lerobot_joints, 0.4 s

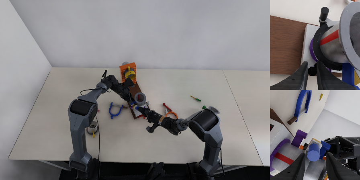R joints 30 112 -32 -19 -65 -108, 303 17 107, 56 80 -21, -20 38 90, 30. L joints -18 118 -84 -37 56 65, 390 79 95, 3 -53 -85, -86 -44 25, 12. Camera -117 41 929, 57 2 -82, 3 -100 0
{"right_j1.pos": 30.1, "right_j2.pos": 112.1, "right_j3.pos": -31.9, "right_j4.pos": -19.4, "right_j5.pos": -64.9, "right_j6.pos": -107.8, "right_grip.pos": 30, "left_j1.pos": -18.3, "left_j2.pos": 117.6, "left_j3.pos": -83.6, "left_j4.pos": -36.9, "left_j5.pos": 56.1, "left_j6.pos": 64.5, "left_grip.pos": 12}

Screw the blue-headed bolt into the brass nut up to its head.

{"right_j1.pos": 30.0, "right_j2.pos": 111.3, "right_j3.pos": -31.4, "right_j4.pos": -19.4, "right_j5.pos": -64.1, "right_j6.pos": -107.3, "right_grip.pos": 31, "left_j1.pos": -18.3, "left_j2.pos": 117.6, "left_j3.pos": -83.6, "left_j4.pos": -36.9, "left_j5.pos": 56.1, "left_j6.pos": 64.5, "left_grip.pos": 0}
